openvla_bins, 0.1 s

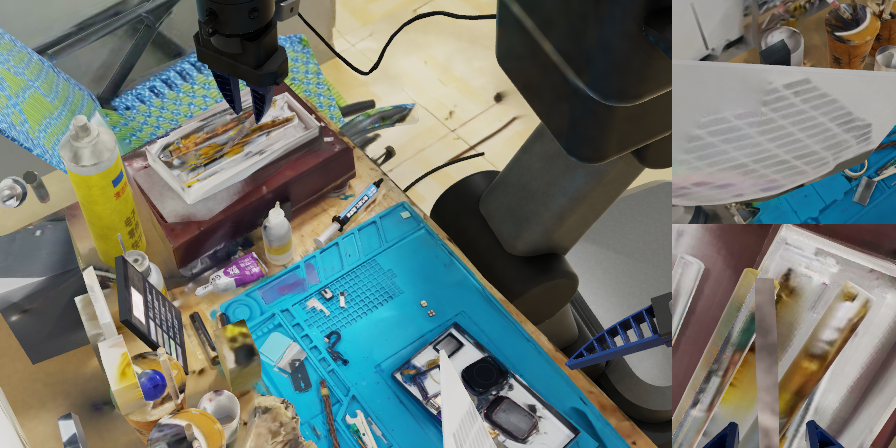R -115 -144 1147, 1 59 81, 85 42 -31, 27. L 197 152 672, -82 35 45, -2 -80 60, 102. Camera 984, 0 -59 -80

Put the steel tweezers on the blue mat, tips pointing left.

127 130 130 128 128 128 65 128 128 128 128 128 128 255
